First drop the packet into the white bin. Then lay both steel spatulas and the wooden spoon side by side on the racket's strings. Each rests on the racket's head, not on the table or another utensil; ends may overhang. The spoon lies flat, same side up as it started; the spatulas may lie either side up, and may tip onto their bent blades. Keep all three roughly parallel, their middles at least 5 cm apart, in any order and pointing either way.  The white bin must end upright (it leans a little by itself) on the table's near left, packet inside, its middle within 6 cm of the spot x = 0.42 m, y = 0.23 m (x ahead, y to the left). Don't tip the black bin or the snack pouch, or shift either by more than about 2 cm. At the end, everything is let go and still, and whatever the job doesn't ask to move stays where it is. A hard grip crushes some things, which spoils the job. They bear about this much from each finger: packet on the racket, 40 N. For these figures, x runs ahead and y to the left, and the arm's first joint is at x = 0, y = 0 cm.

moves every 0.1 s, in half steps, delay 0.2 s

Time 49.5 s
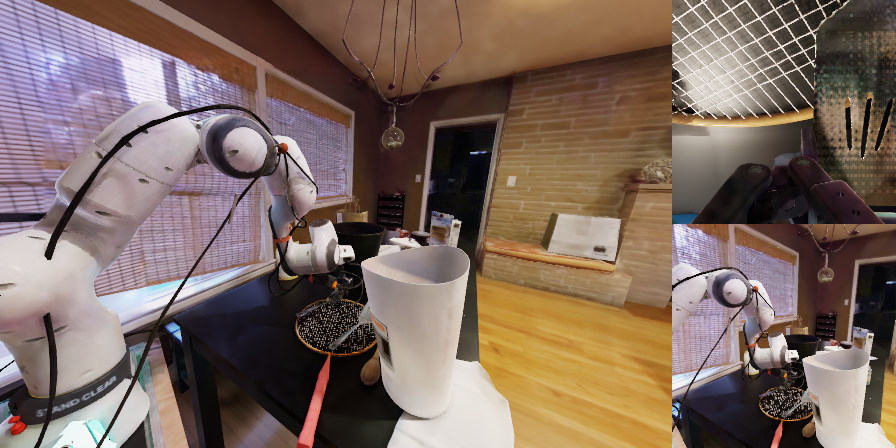C513 R507620451523591534421498561053e449487359

R509516503497496496490
R509516503
R509516503
R509512503
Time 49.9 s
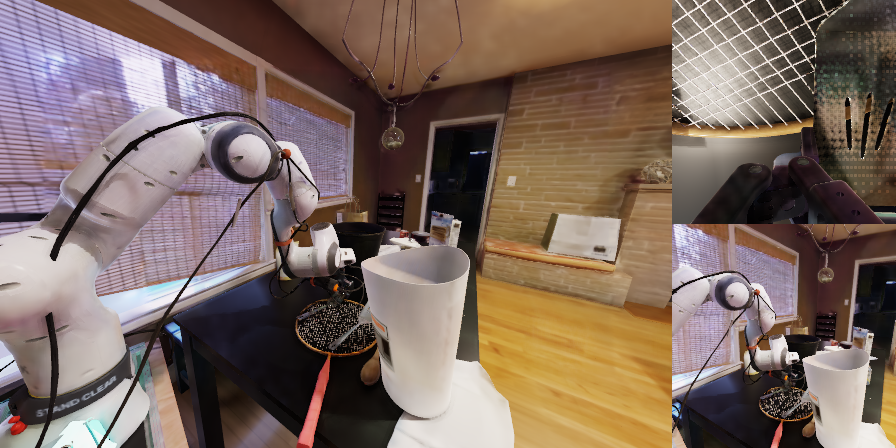C513 R507623452523591533421498561053e450489361

R507508503
R506502501497496496525
R506500501497496496525
R506498501497496496525
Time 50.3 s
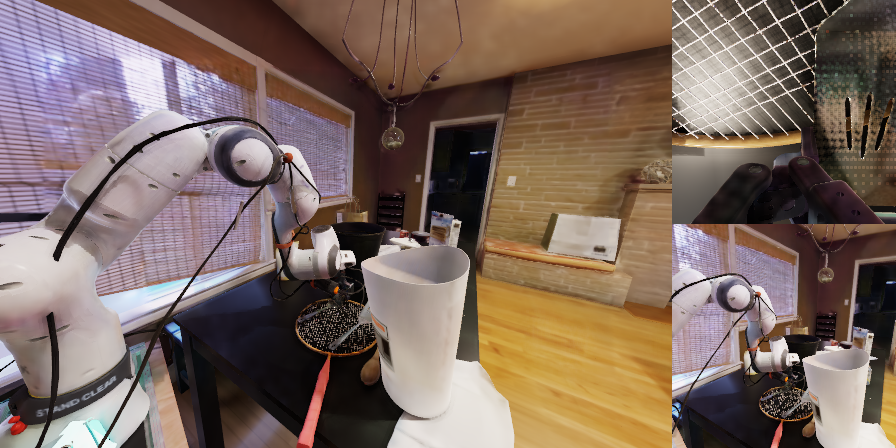C513 R508625452523592533421498561056e451491361

R506498499497496496518
R504500499497498496509
hold
hold
